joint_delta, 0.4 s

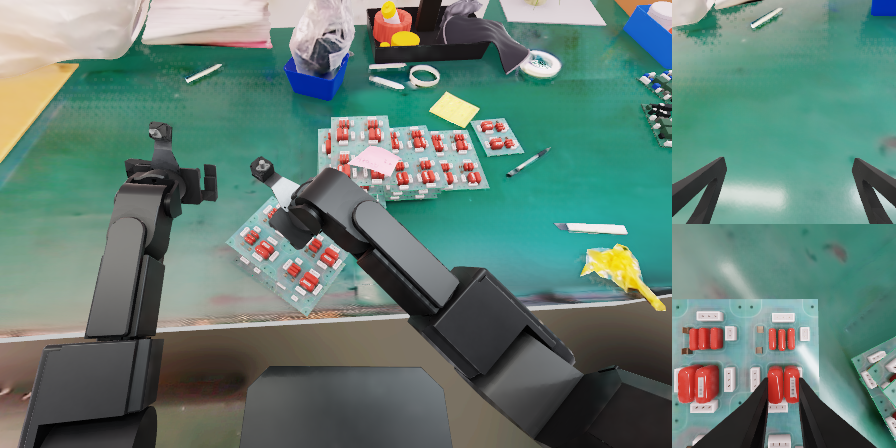R joints -21 -2 46 -92 -16 6 77, 489 110 94, 30 41 -86, 81 -58 1, 22. L joints 6 -15 4 93 5 -3 -43, 605 330 97, 83 13 -54, 5 -98 -17, 99. Torso joints 60. Base. Camera 216 26 557, 50 1 -86, 1 -100 0

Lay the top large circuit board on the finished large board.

R487486542580495479438478 B500500500
